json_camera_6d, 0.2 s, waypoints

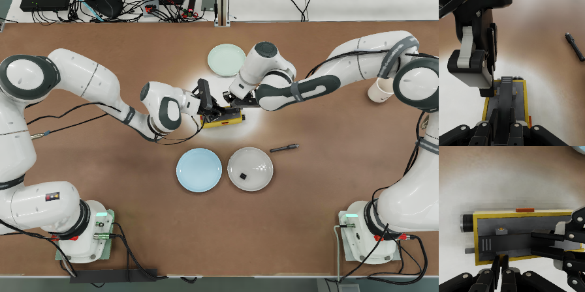R 57 -181 1127, -25 35 90, -95 8 -30, 8. L 11 -148 1109, 75 11 65, 16 93 -34, 19. Camera 1055, -1 -35 -94
{"right": {"position": [0.057, -0.181, 1.127], "rotation": [0.172, 0.932, -0.318, -0.953, 0.076, -0.295], "gripper": 0.008}, "left": {"position": [0.011, -0.148, 1.109], "rotation": [0.641, -0.363, -0.677, 0.165, 0.926, -0.341], "gripper": 0.019}}

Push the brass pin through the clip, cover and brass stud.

{"right": {"position": [0.056, -0.184, 1.128], "rotation": [0.175, 0.931, -0.319, -0.951, 0.076, -0.299], "gripper": 0.000}, "left": {"position": [0.010, -0.148, 1.108], "rotation": [0.641, -0.363, -0.676, 0.167, 0.926, -0.339], "gripper": 0.000}}
